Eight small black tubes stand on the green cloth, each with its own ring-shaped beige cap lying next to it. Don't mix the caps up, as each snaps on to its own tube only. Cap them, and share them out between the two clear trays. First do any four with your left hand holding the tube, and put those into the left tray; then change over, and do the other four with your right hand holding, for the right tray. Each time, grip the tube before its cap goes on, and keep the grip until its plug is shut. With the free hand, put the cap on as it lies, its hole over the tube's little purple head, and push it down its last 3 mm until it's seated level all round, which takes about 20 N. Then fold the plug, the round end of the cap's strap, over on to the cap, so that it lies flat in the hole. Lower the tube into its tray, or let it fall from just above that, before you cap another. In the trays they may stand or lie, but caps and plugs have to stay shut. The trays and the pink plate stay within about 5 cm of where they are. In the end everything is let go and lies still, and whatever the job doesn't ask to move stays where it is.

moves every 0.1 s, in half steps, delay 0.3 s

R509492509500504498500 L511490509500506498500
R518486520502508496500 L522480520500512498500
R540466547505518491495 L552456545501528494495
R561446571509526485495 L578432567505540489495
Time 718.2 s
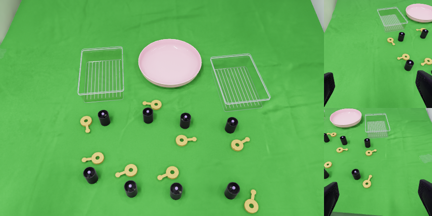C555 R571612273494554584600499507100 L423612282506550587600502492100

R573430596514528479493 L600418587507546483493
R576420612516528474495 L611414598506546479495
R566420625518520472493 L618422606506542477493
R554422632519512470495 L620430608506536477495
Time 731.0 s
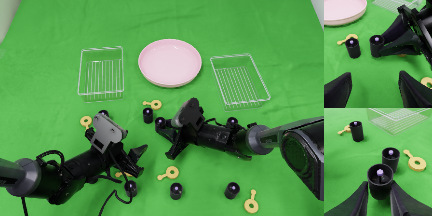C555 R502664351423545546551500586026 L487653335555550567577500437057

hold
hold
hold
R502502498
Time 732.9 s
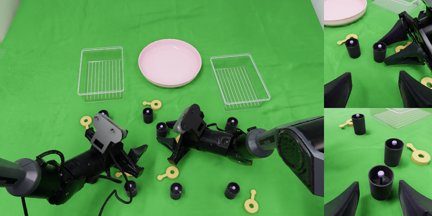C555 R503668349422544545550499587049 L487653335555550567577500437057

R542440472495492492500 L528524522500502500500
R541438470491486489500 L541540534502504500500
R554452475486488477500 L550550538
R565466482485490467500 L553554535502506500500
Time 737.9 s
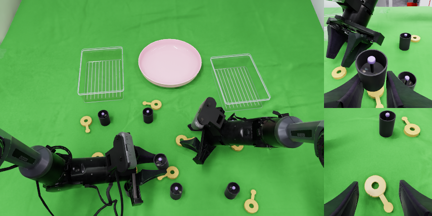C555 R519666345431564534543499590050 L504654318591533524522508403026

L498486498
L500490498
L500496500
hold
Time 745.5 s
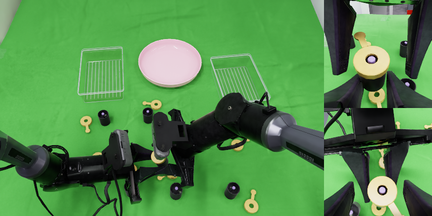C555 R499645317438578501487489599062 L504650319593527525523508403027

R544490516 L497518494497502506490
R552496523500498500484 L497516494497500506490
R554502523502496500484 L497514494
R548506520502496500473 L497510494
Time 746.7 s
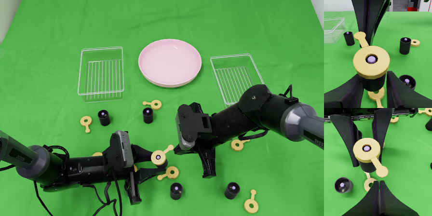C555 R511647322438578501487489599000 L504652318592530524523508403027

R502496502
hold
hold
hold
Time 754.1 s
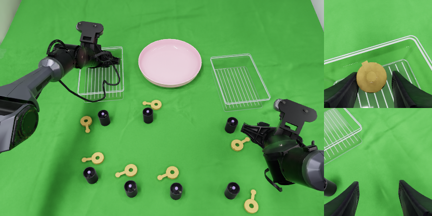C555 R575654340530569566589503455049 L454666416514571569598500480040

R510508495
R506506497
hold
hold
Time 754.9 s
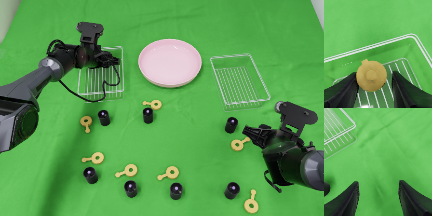C555 R576656339533570564588502453049 L454666416514571569598500480040

L500488496
L499480490
L496462474
R500500500498498498500 L490448461
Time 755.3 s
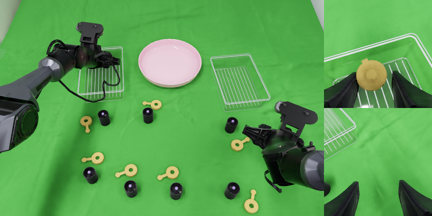C555 R576656339533570564588502453049 L454666416514572568598500480040

L487448443506500499500
L484452435510500499500
L481466421512500499506
L480476409514500499506
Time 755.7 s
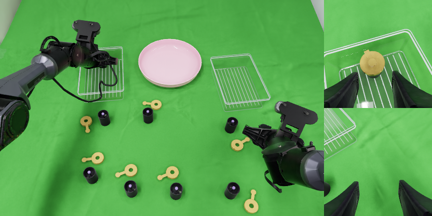C555 R577656339533570564588501453049 L453660410513573567598500480040

L481482399514500499505
L482484393516500497500
L506482411518508496500
L532480431520514496500
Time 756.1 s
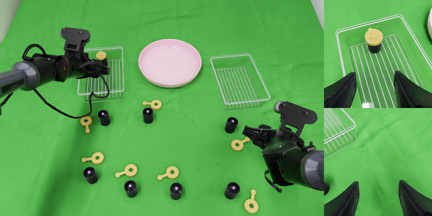C555 R577656339533570564589500454049 L449655394514570570598501480046

L587478468522528496500
L632478496524540496500
L661480507522546494500
L673486508519548492500
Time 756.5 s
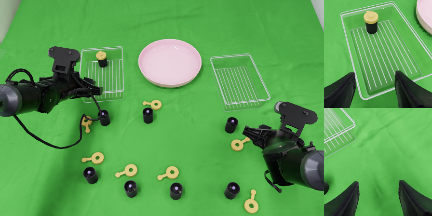C555 R577656338533570563589500454049 L449653379517564575597501477047

L678494496517550492505
L677498484515550491505
L676502468513552491500
L675504458511552491500
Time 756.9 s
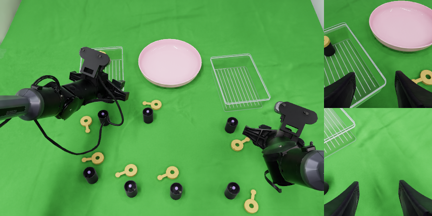C555 R577656338533570563589500454049 L473650379537555575589502455048

L669508442507552491500
L666512431505552491500
L657518417503552492500
L652522408501554494500
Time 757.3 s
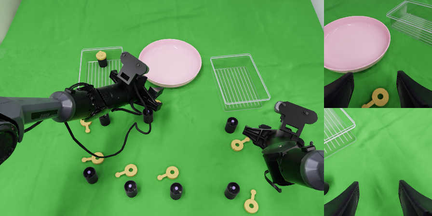C555 R577656338533570564589500454049 L500650374559549565573503432052

L638530407500550496500
L626538410498546496500
L601552437498534496500
L581564461498524498500
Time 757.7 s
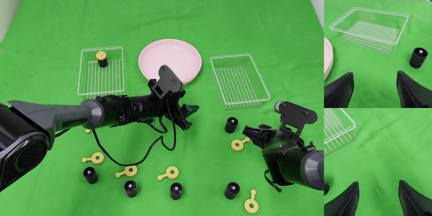C555 R577656339533570564589500454049 L525652362576546546551502414052

L553558483498512498500
L533548493498506498500
L522526496
L516510497
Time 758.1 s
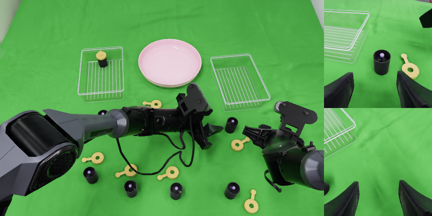C555 R577656339533570564589500454049 L540660353583546531535501406052

L514502497
L514500495
L514502495
L514502495
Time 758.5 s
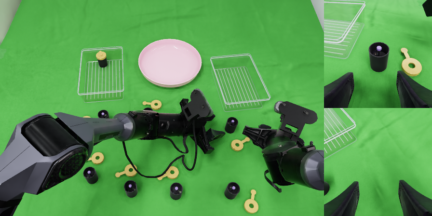C555 R577656339533570564589500454049 L542665352583547530534500406052

L512502495
L506502497
hold
hold
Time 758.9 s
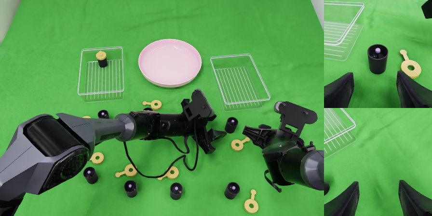C555 R577656339533570564589500454049 L543665352584546529533500406052

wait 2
L508504503
L516510505
L529522507
L539534507
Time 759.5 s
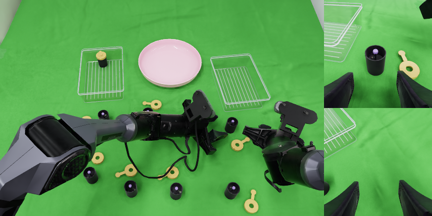C555 R577656339533570564589500454049 L544665352584545529533500405052

L533544507498496504494
L522550504499496506494
L510540503499496508495
L503530506499496506500
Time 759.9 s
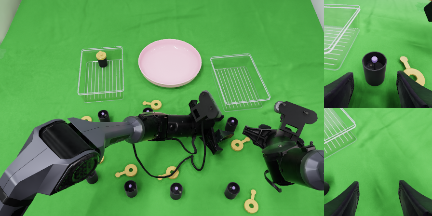C555 R577656339533570564589500454049 L549668353585543529532500405051

L499518506498496504500
L494516505498496504500
L492516503499496506468
L492518503499498506468
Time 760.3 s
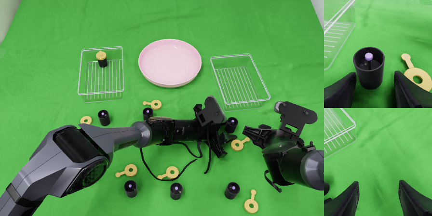C555 R577656339533570564589500454049 L552672353585544529532500405045

L492518503499498506482
L492516503499496506487
L490504503498498504487
L490490501498498504487
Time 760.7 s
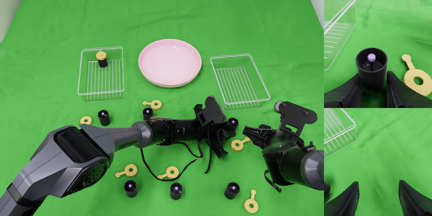C555 R577656339533570564589500454049 L552672353585544529533500405027

R492500499500498500500 L484456499
R484498499502496500500 L478426496500498502490
R462498499502490500500 L463410485502502498490
R444498499500484500500 L450406476502504496490
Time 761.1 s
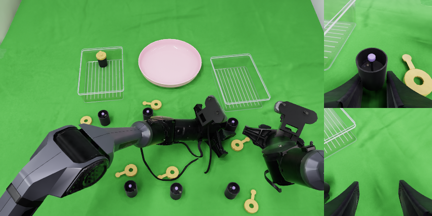C555 R577656339533570564589500454049 L552672353584545529533500406027

R425500497500478500500 L422436455502512496490
R413500494500474500500 L400464439500516496490
R417510495502476500500 L384480422501518494490
R428518499500478500500 L380480415501516490490
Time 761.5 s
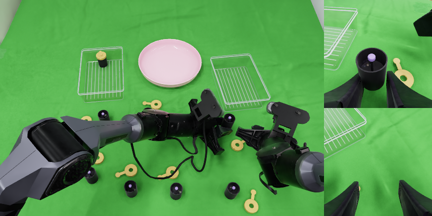C555 R571656339529570565591501459049 L546662350583547528533500405027

R450532505500486500500 L381468408505512486490
R467538511500490498500 L383458406507508483490
R481542514500494498500 L391452409508504481490
R489540515 L400450415510500481490
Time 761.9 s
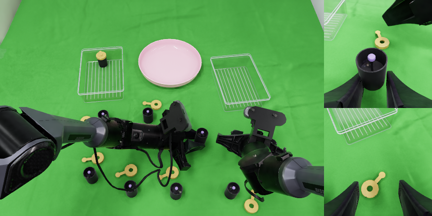C555 R558658338520570568596501471049 L526661336585548520524498403027

R495528512 L426454436511498483490
R499518510 L450460454511498485490
R501506508 L476468478507498487490
R503500508 L489472493505498489490
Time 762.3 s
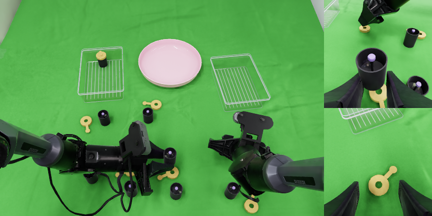C555 R555666339518572567597501474049 L507657321588543519522498402027

R503498506 L496476500503498492490
R503496506 L498478500503498494490
R505496506 L498480500503498494490
R505496506 L498482500503500494490
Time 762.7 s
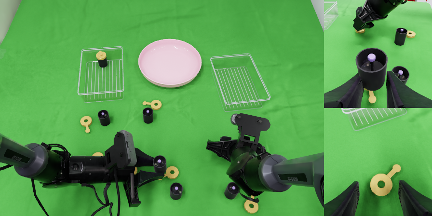C555 R554667340517572568597501475049 L503655317590540520522500402027

R502498504 L498486500
L500490500
L500494498
hold
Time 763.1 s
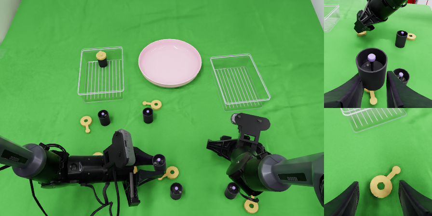C555 R555667340517571568597501475049 L503654317590538521523500403027

hold
hold
hold
R500504502
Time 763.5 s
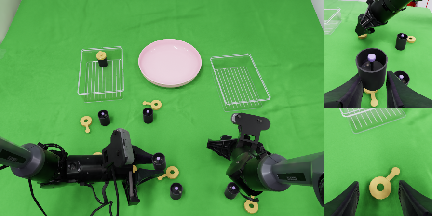C555 R555667340518571569597500475049 L503652317591537521523501403027

R502510502 L500502498
R502520504 L500502498498500500490
R504528504498502500500
R504530502
R504528500
R504520500498502502500
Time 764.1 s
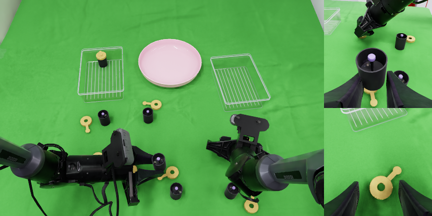C555 R555669341518571568597500475049 L503652317591537521522501403027

R504514500
R504508498498500500469
R504508496498500500469
R501508494496500500483
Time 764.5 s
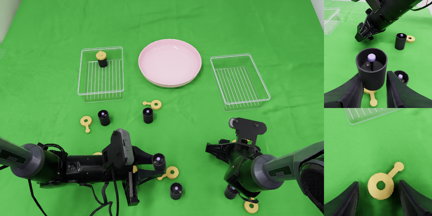C555 R555673341518571568597500474049 L503652317591537521522501403027

R501510494496500500487
R501496492496500500488
R501482492498500500488
R499450486
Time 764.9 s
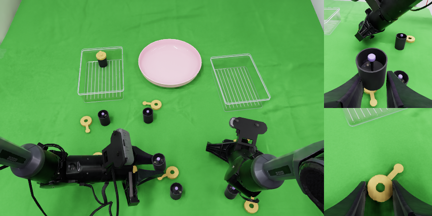C555 R555673342518571569597500474031 L503652317591537521522500403027

R494418482502496500490
R472410482500482504490
R448418481499470506490
R410438484495448507490
R384450488495434507490
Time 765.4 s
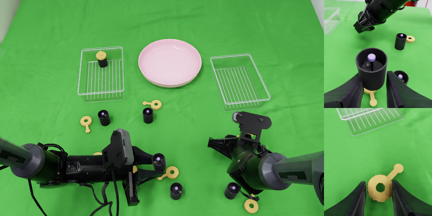C555 R555665341518570569597501475031 L503652317591537521522500403027

R370454488495424507490
R366448486498418504490
R371444474500416500490
R378442463502414498490
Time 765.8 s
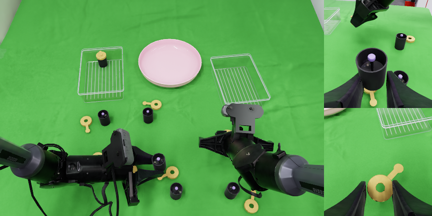C555 R543656339497572569600504500031 L503652317591537521522500403027

R391442452504414496490
R400442443505414493490
R414442434507416491490
R425444426509416489490
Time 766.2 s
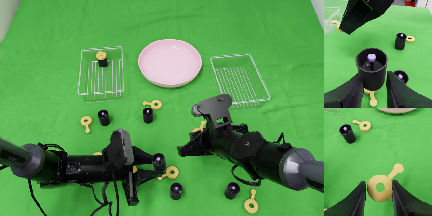C555 R525650337470573561592505538031 L503652317591537521522500403027

R437452425509422489490
R445460429509430489490
R449476442507448493490
R450490454506464495490
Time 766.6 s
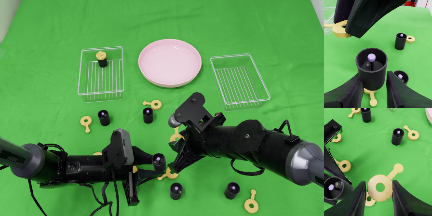C555 R511643328449574544566501575031 L503652317591537521522500403027

R459496470504480500490
R468502479502490500490
R481502488
R488496495
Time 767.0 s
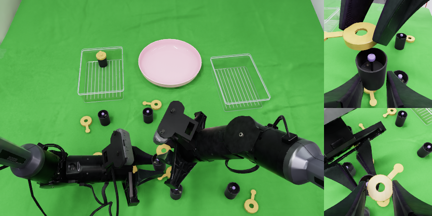C555 R503640319441576529539495592031 L503652317591537521522500403027

R492494499
R494494499
R494494499
R494494499
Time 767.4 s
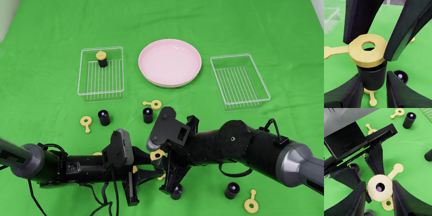C555 R500641317441576527536495593031 L503652317591537521522500403027

R496494500
R496494500
R498496500
hold
hold
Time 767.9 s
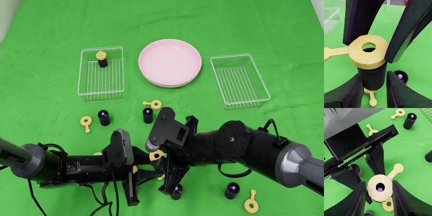C555 R500640317441576527536495593031 L503652317591537521522500403027

hold
R502502498
R504506498
R504512498
R506520495
R508524495
R507526493
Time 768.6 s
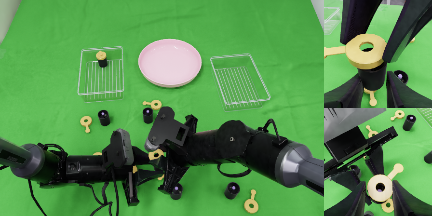C555 R499640317440575528535494593031 L503652317591537521522500403027

R516550482491498493490 L509476505503500490490
R524574472485496485490 L515450509506500479490
R533592461478496482490 L521428508511502471490
R537604448474494478490 L525406510515502465490
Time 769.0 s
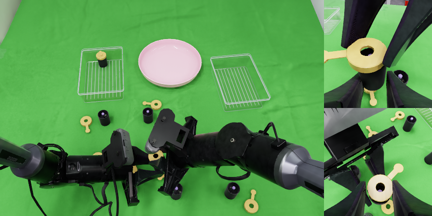C555 R499641317440575528535493593031 L502652317590537521523500403027

R535596449474494480490 L525406510515502465490
R534586455476496482490 L525410512515502467490
R534580457478496482490 L525410512515502467490
R534578457478496484490 L525410512515502467490
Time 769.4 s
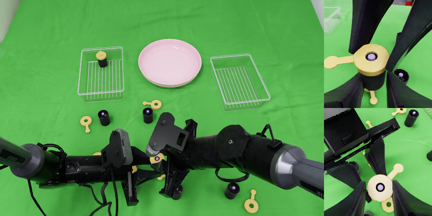C555 R500644317441576527535493594031 L502653317590537521523499403027

R524550472487498489490 L519436508510502477490
R513524485493498495490 L513462507507502487490
R505508493498500498490 L506486503504502496490
R500490498500500504490 L502506500500500502490
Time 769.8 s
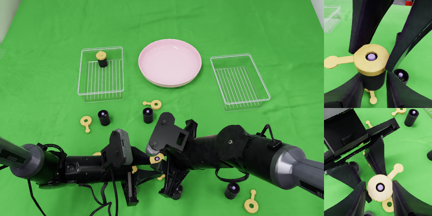C555 R500644317441576527536494593031 L502653317590537521523499403027

R502488496500500502514
R501488494500500502510
R503480494498500502507
R505474493 L502506500
R514468495508486497500 L508500497512512503490
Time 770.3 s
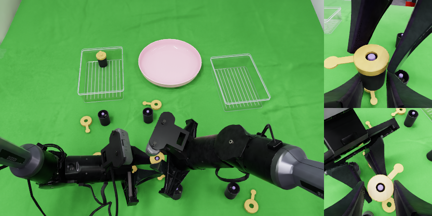C555 R500644317441576528536494593038 L502652317591536522523500403027

R520466496518472494500 L512496495525522506490
R532464499535450487500 L517490490545540508490
R538460501549434482500 L519490486559552511490
R540458496555428469483 L515492489570558514490
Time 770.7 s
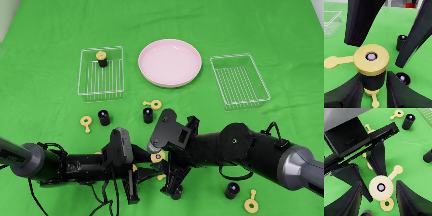C555 R501640317440575528533491594042 L503651318591535521521503402027

R537458491556426459483 L509498491574558513490
R535466485550436449477 L499506494570554514490
R535472483543444444484 L493512495566552514490
R521494490530464455489 L492518497543536512490
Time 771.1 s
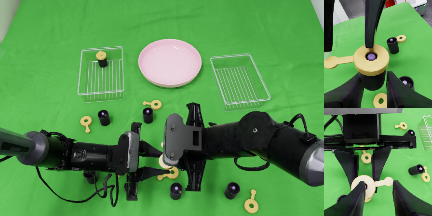C555 R506634318440575528498464593030 L508646316594533505492536407027

R512512499517480470500 L490522499527522510490
R505528510507492485500 L490522501511510507490
R498538520501498494500 L490522503503502506490
R498540522500500498496 L492520505
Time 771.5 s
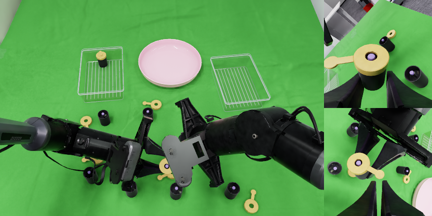C555 R510630316453583530460450577005 L509645315593537492468564430027

R498536518 L492518505
R501524510 L492518503
R504518504 L494516503
R506514499 L494512503
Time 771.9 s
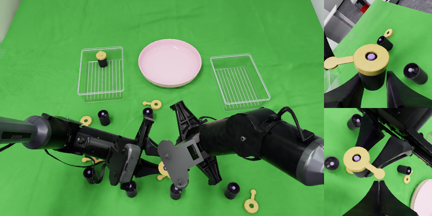C555 R509635319456584531456449574000 L508645315592538491466567434027

R508514499 L496508500
R508514499 L498504500
R508514497
R506512497
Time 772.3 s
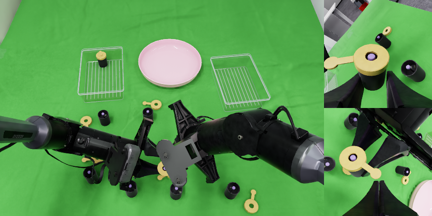C555 R509635320455583532455448573000 L508647315592539491465566433027

R504508498
R502504500
hold
hold
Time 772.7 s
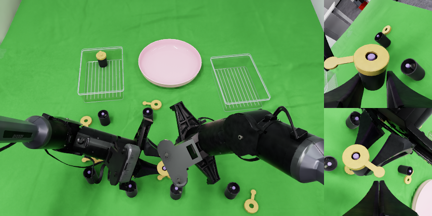C555 R510637320455584531456450574000 L508647315591540491465566433027

hold
R494498497
R489498493
R484492483
R484486475
R483482465
R484480461
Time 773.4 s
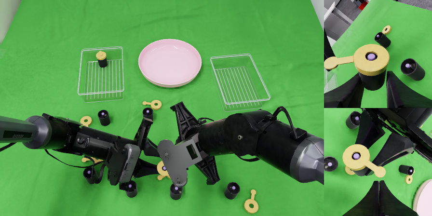C555 R510637320455584531457450575000 L508647315591540491465566433027

R484484457
R486490457
R480502462
R477508468
